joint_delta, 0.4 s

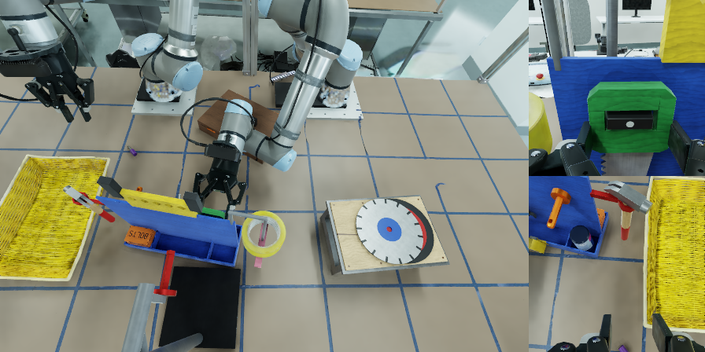R joints 55 -116 120 -111 -77 -38, 420 -427 314, 34 3 -94, 9 -100 0, 39. L joints -123 -134 -102 40 110 -7, 632 -85 194, 94 -20 -27, -20 -98 2, 66. Camera 860 13 813, -48 5 -87, 1 100 5

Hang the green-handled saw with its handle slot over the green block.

R500500500500500500499 L503496510495497501460
